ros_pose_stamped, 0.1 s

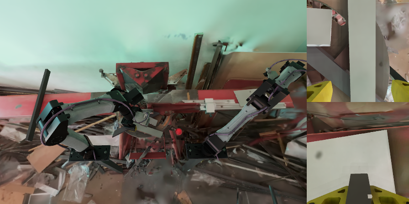R 334 -700 56, 19 -2 -98, -5 -100 1, 15. L 136 54 85, -12 -29 -95, -94 35 1, 57. Camera -183 -44 919, 47 1 -88, -2 -100 -2
right_pose: {position: {x: 0.3341, y: -0.7002, z: 0.0562}, orientation: {x: 0.995, y: -0.027, z: 0.094, w: 0.008}}
right_gripper: {position: 0.0150}
left_pose: {position: {x: 0.1362, y: 0.0535, z: 0.0854}, orientation: {x: 0.566, y: -0.810, z: 0.085, w: 0.132}}
left_gripper: {position: 0.0573}

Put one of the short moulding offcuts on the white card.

right_pose: {position: {x: 0.3293, y: -0.7030, z: 0.0434}, orientation: {x: 0.996, y: -0.044, z: 0.083, w: -0.002}}
right_gripper: {position: 0.0000}
left_pose: {position: {x: 0.1340, y: 0.0544, z: 0.0855}, orientation: {x: 0.565, y: -0.810, z: 0.081, w: 0.136}}
left_gripper: {position: 0.0582}
